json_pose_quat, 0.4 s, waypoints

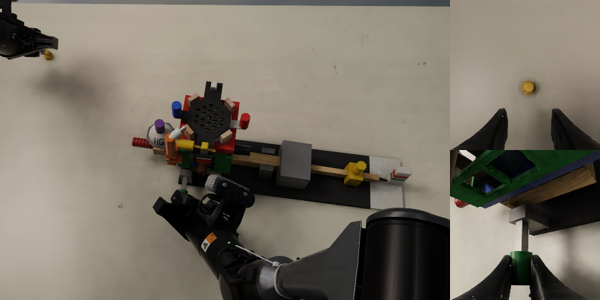R 234 85 36, 72 44 -54, -10 -70 -71, 17. L 538 391 74, 49 -5 -87, -9 -100 0, 37. Camera -4 23 705, 44 -2 -90, -1 -100 1
{"right": {"position": [0.234, 0.085, 0.036], "rotation": [0.338, -0.855, 0.194, -0.343], "gripper": 0.017}, "left": {"position": [0.538, 0.391, 0.074], "rotation": [0.013, 0.966, -0.045, 0.256], "gripper": 0.037}}

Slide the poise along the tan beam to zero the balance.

{"right": {"rotation": [0.337, -0.856, 0.194, -0.340], "gripper": 0.033}, "left": {"position": [0.538, 0.391, 0.075], "rotation": [0.009, 0.966, -0.046, 0.253]}}
